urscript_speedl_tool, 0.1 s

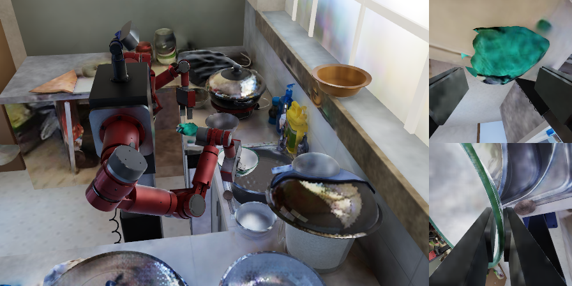R 80 996 1244, 13 89 43, -26 45 -85, 7. L -155 1060 1822, 1 96 -27, 49 -24 -84, 77. Camera 1134, 0 56 83, 100 0 0

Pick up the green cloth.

speedl(in_tool([0.000, 0.000, 0.000, 0.00, 0.00, 0.00]), a=5) # right
rq_move(255) # right
speedl(in_tool([0.002, 0.004, 0.002, -0.01, -0.01, 0.02]), a=5) # left
rq_move(1) # left
